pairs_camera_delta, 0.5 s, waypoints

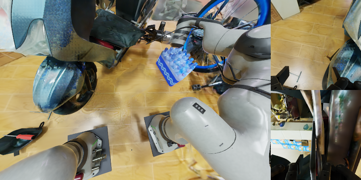R 51 -461 634, -98 -18 -4, -10 31 95, 41. L -529 -86 167, -20 -16 97, 97 -20 17, 88. Camera 787, 11 -32 -94

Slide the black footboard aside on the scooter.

R: position x=-5 y=-2 z=+0 rotation rx=-0.1 ry=-0.1 rz=+0.5 grip=-40
